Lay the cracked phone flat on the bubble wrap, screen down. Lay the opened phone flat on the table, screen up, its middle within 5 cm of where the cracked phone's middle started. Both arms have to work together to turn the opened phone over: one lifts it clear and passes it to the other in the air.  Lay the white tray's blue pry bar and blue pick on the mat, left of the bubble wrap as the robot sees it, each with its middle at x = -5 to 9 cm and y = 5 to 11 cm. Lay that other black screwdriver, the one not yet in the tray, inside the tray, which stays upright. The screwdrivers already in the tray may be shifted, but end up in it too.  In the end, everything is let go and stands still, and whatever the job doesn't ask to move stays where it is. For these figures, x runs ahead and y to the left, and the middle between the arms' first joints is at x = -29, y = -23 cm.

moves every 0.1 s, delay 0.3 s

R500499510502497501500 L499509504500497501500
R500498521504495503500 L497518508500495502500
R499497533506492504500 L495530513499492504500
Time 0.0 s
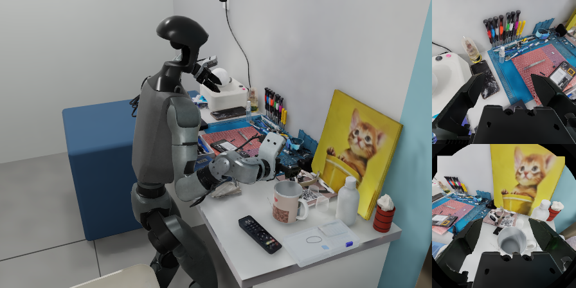C529 R551643479568529567569505427082e485652462 L508646628578562493493499400082e449633595

R498496540508490505500e510499502 L494535516499491504500
R497495544509488505500e512499503 L494538518499490505500
R497495546509487506500 L495537518500490505500
R497494546509488505500 L495534516500490505500
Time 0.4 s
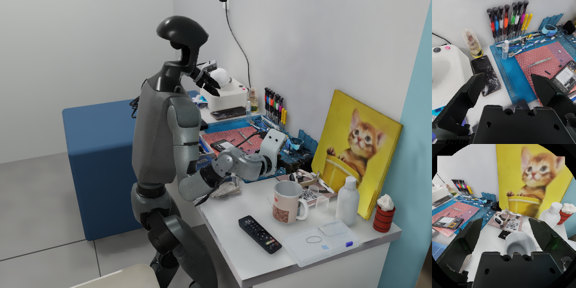C529 R551642487562528573573512433082e488652463 L507654631577564499501497400082e450635594

R497496545508488506500 L495531514500490505500
R496497541508488506500 L496524511500490505500
R497497536508488506500 L498519509500490504500
R497499523506492505500 L499512505500493503500
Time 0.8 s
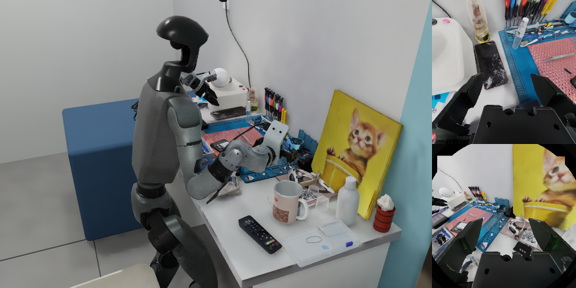C529 R551640503550522583580523445082e493652466 L505666637573568507514496401082e452638593

R498499519506491504500 L499509504500493503500
R498498518507490504500 L499509504500492504500
R498497514506492503500 L500506502500494503500
R497497512506491503500 L501504502500494503500
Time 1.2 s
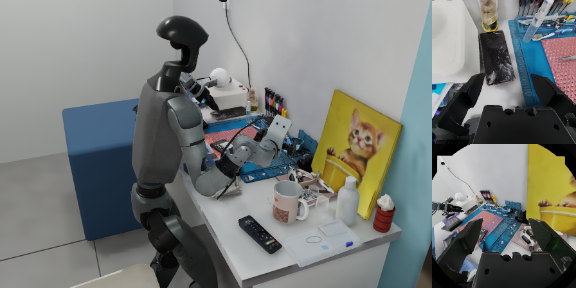C529 R551640512540518590584533456082e497653470 L504672640568572515525497403082e453640592

R497496512507490504500 L501505503500493504500
R498496511506492503500 L501504501500494503500
R498496510506491503500 L500505502500494503500
R497496509507490503500 L500505502500493503500
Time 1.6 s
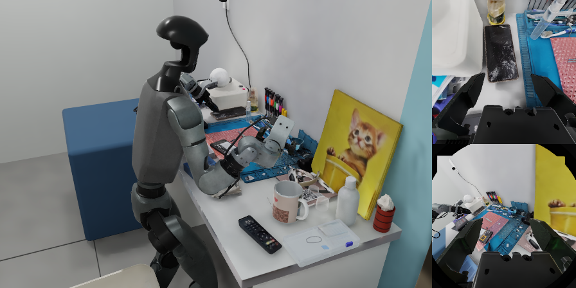C529 R551640515531514594586539465082e499652471 L504674641564574520533497406082e454641591

R498496508506492502500 L501504502500494503500
R498496508507492502500 L501503501500495503500
R498495509508490502500e507495495 L501502502500495503500
R498495508506491502500e506494493 L501502501500496502500
